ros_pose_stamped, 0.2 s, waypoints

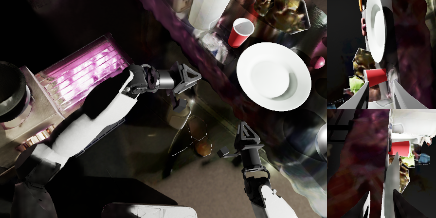R 481 -290 426, 98 13 -12, 12 2 99, 29. L 598 -100 531, 26 -91 -33, -10 32 -94, 29. Base. Camera 239 47 1212, 34 -6 -94, 4 -100 8
right_pose: {position: {x: 0.4805, y: -0.2898, z: 0.4256}, orientation: {x: 0.491, y: 0.564, z: 0.499, w: 0.438}}
right_gripper: {position: 0.0289}
left_pose: {position: {x: 0.5978, y: -0.0996, z: 0.5307}, orientation: {x: -0.116, y: 0.809, z: -0.571, w: 0.079}}
left_gripper: {position: 0.0289}
base: {forward: 0.0000, left: 0.0000, turn_left: 0.000}

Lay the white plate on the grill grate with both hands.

right_pose: {position: {x: 0.4806, y: -0.2898, z: 0.4256}, orientation: {x: 0.491, y: 0.564, z: 0.498, w: 0.439}}
right_gripper: {position: 0.0293}
left_pose: {position: {x: 0.5978, y: -0.0996, z: 0.5307}, orientation: {x: -0.117, y: 0.808, z: -0.571, w: 0.079}}
left_gripper: {position: 0.0291}
base: {forward: 0.0072, left: 0.0075, turn_left: -0.008}
